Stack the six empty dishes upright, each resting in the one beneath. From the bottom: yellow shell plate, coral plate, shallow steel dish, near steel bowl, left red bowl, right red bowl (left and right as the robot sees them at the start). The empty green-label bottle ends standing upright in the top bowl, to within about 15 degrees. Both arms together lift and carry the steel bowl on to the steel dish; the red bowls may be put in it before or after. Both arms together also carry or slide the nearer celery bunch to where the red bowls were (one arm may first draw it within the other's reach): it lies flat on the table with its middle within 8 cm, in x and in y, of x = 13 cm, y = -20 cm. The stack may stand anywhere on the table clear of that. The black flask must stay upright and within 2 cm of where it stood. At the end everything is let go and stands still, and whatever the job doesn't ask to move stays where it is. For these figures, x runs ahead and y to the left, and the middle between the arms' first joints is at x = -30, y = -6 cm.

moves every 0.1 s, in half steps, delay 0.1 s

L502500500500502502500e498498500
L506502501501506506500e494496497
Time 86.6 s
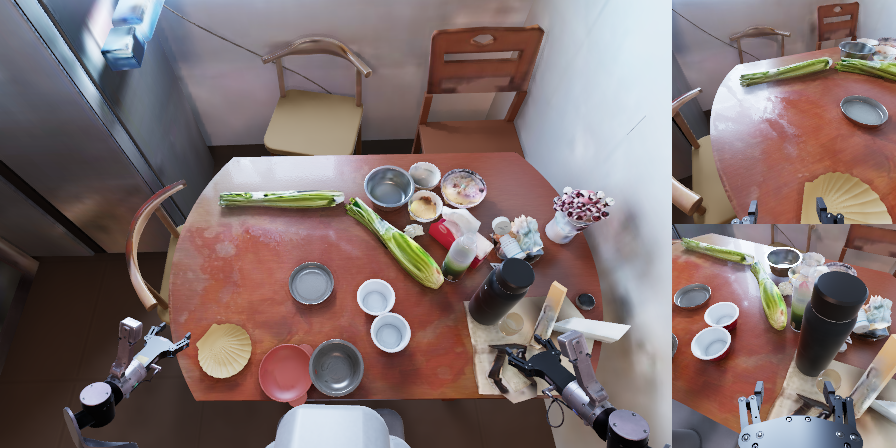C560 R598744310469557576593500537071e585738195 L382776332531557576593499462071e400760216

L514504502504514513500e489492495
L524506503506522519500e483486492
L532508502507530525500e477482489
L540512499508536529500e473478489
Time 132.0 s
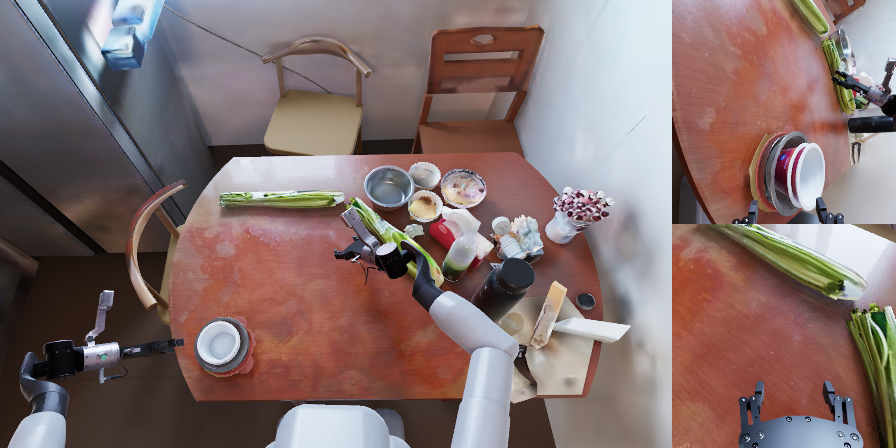C560 R502795404457572555578499563070e573726303 L383780323577558527560420501070e361703243

R634474557510498469500e515460508
R602476539505500476500e512470503
R564484522502500486500e508482503
R523490511e502490502
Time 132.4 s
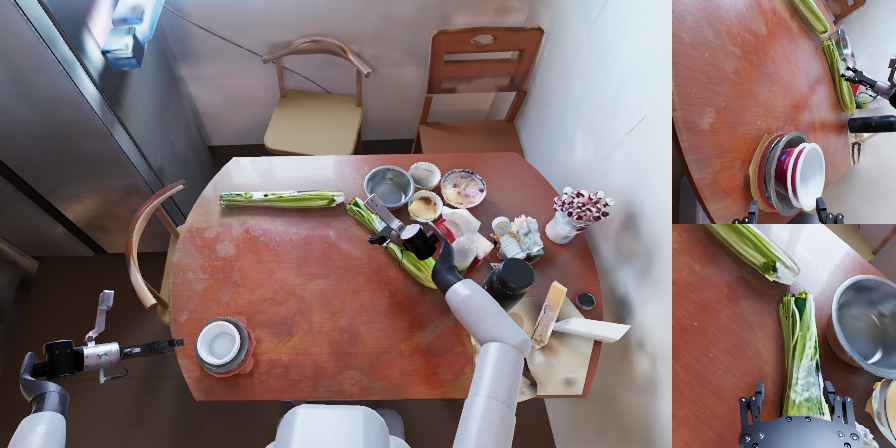C560 R527791414470576558575481564070e576719305 L383780323577558527560420501070e361703243

R505496505
hold
hold
hold
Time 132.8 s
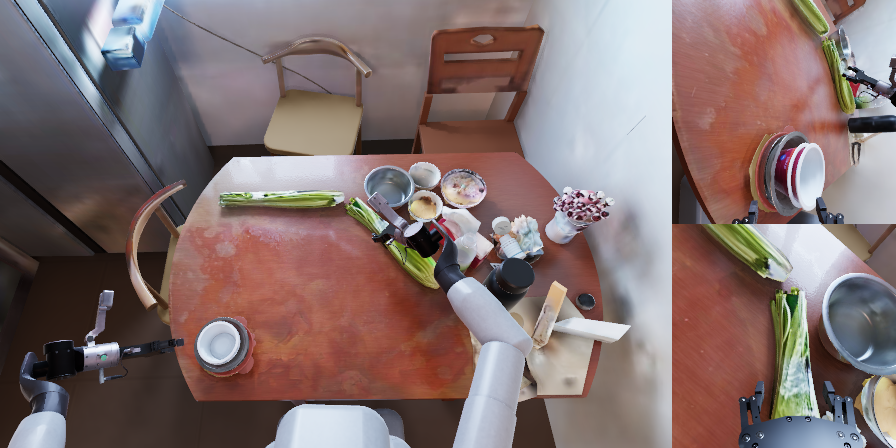C560 R529790414471576558574480564070e576718305 L383780323577558527560420501070e361703242

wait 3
R497510506 L502496500506506503500
R492518513 L504490502513510506500
R490526515 L506486503515512506500
R493526511 L504490500511512505500
R495526511 L506488503515514508500
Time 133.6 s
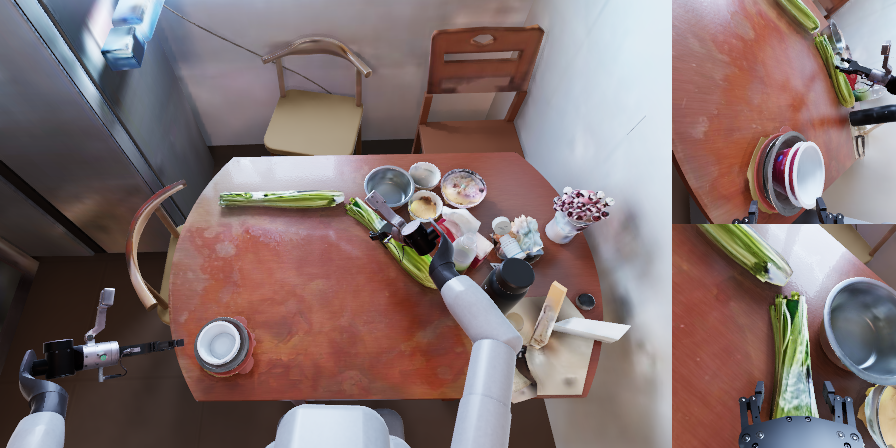C560 R527792417471576558574480564070e572719307 L383779324576559527563423491070e361703242

R494528513 L509486505519516508500
R493526511 L509486505517516508500
R495526511 L511486505517516508500
R494526513 L513484508521518509500
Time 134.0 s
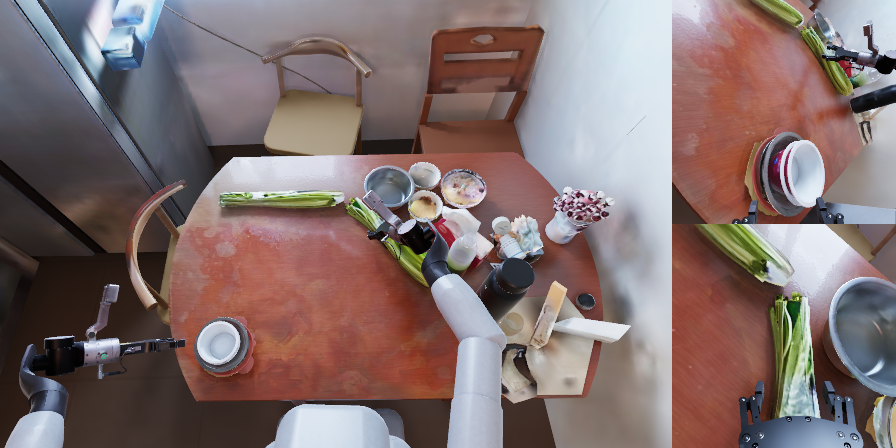C560 R525797420471576558574480564070e563721309 L384776325575560526566429474070e361701242

R495526511 L513486508517516508500
R495522507 L517488510519516508500
R499518506 L520486515523520511500
R500512502 L517490510517516508500
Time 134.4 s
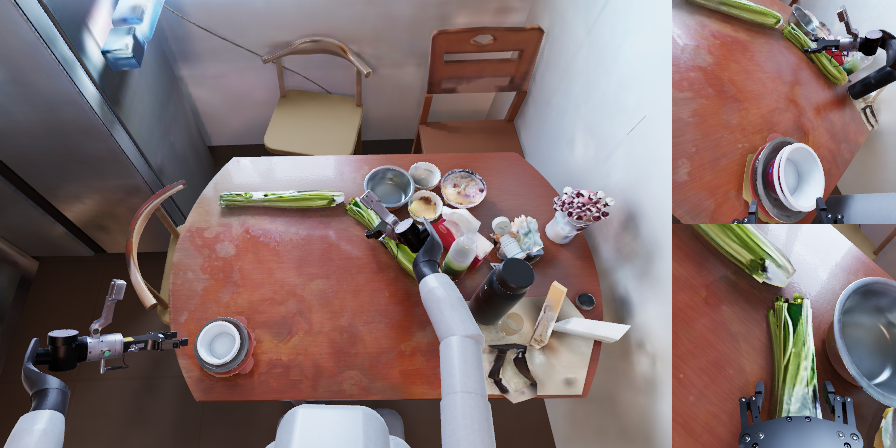C560 R524800423471576558574480564070e554722310 L387774326575561525566437458070e361700241

R500508500500502498460e496504500 L521490513515514506500
R502506498500502500460 L523492513517516508500
R502506496500502500460 L526490517517516508500
R504506497500502500460 L524490517517514508500
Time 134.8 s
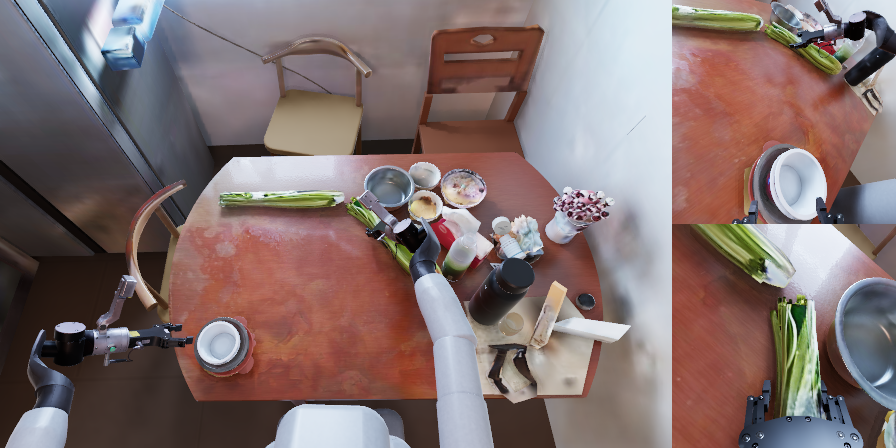C560 R524801423472576559574479563054e551723310 L390772329573563524563449442070e361701242

R502506496498500500460 L526492517517514508500
R502506498498500500460 L526492515517516508500
R502506498 L521494511512512503500
R502504498 L519494512510510503500
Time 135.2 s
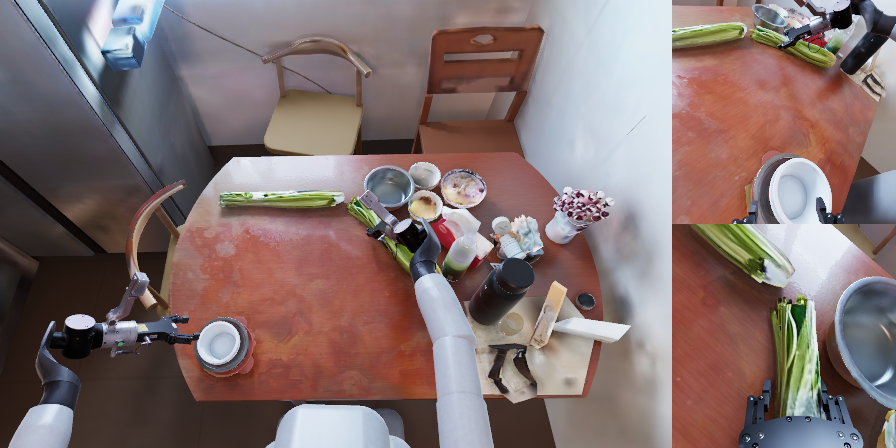C560 R524801423471576558575480563054e551723310 L395771332572565525559460430070e361702242

R502504496 L522496515511510505500
R502504496 L528492518515512506500
R502504498 L521496513511510505500
R493504489500496500490 L521496513510510503500
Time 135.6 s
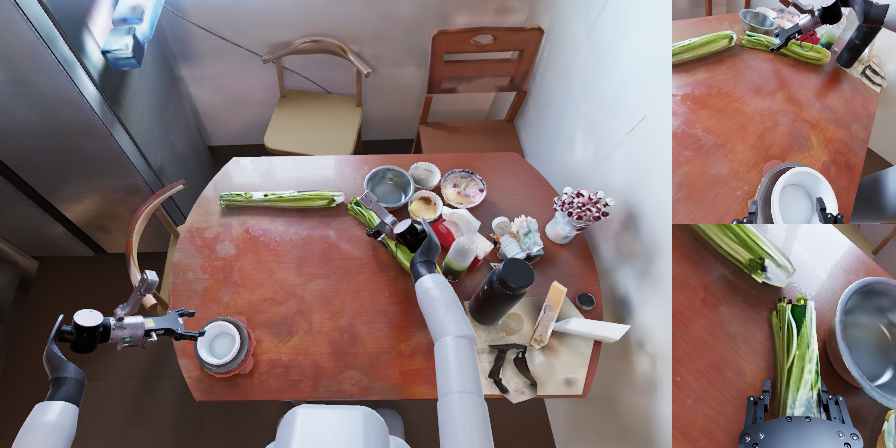C560 R524801423471576559574479563054e552723310 L399770335571566525556469423070e361703243

R486502480500490500490 L522496515511510505500
R479502473500488502490 L526494517511510505500
R481504477500490500490 L522494515510508503500
R477504477498488500490 L522496515510508503500
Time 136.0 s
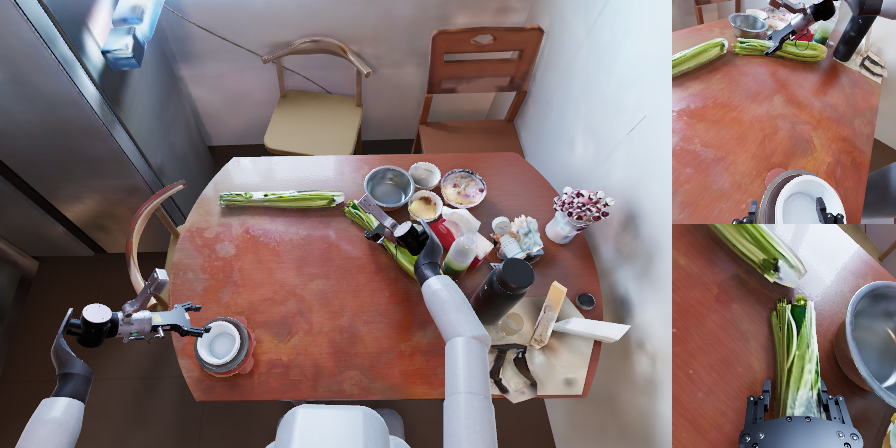C560 R522801421469575558572479567054e558723309 L402769338570567525552476418070e361705245

R473502474498488502490 L522496515511510505500
R469502472500486502490 L526494515511512505500
R473502476500488502490 L523496513510508503500
R473502476500488502490 L523496513510508501500
